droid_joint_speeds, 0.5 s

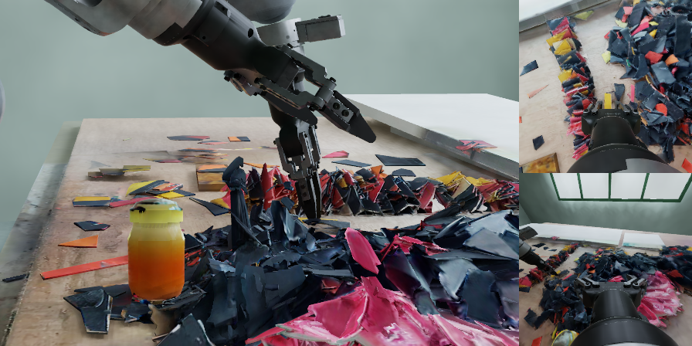R joints -109 41 55 125 48 -34 -6, 421 -342 169, 79 22 -58, 26 -96 0, 102. L joints -15 -70 88 -91 -142 20 -50, 466 -14 12, 24 -9 -97, -35 -94 0, 36. Camera 236 -1100 284, 14 97 -20, 99 -14 1

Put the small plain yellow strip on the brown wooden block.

[0.00, 0.00, 0.00, 0.00, 0.00, 0.00, 0.00, 0.00, -0.01, -0.01, 0.00, 0.01, 0.00, 0.00, 0.00, 0.73]
